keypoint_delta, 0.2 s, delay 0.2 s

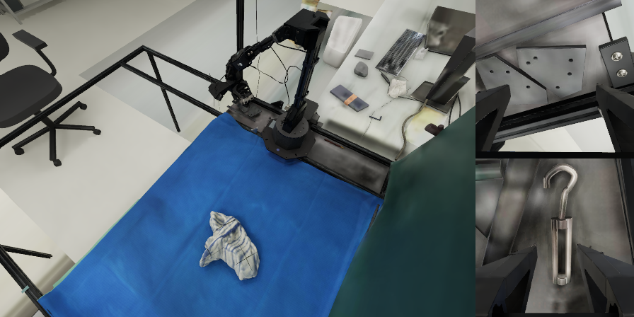R -514 725 -150, -2 100 0, 77 1 63, 31. L 18 715 731, 17 98 11, -53 0 85, 66. Camera 761, 0 86 51, 100 0 0

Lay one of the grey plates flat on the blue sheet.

R505506499507500501501499494 L499523496501499502502500502
